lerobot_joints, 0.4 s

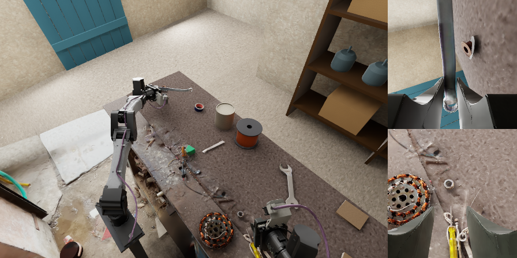R joints 25 82 48 5 -33 -17, 325 -66 139, 44 80 -41, 88 -48 0, 41. L joints 50 163 142 0 34 100, 533 834 79, 93 23 -30, -28 -10 -95, 16. Camera -4 -133 845, 45 53 -72, 76 -65 0
{"right_j1.pos": 25.0, "right_j2.pos": 82.4, "right_j3.pos": 47.7, "right_j4.pos": 5.4, "right_j5.pos": -32.6, "right_j6.pos": -16.6, "right_grip.pos": 47, "left_j1.pos": 49.6, "left_j2.pos": 162.5, "left_j3.pos": 142.2, "left_j4.pos": -0.5, "left_j5.pos": 34.0, "left_j6.pos": 100.3, "left_grip.pos": 18}

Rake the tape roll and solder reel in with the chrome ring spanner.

{"right_j1.pos": 25.0, "right_j2.pos": 82.4, "right_j3.pos": 47.7, "right_j4.pos": 5.4, "right_j5.pos": -32.6, "right_j6.pos": -16.6, "right_grip.pos": 48, "left_j1.pos": 49.7, "left_j2.pos": 158.1, "left_j3.pos": 140.4, "left_j4.pos": 2.1, "left_j5.pos": 14.4, "left_j6.pos": 92.2, "left_grip.pos": 0}
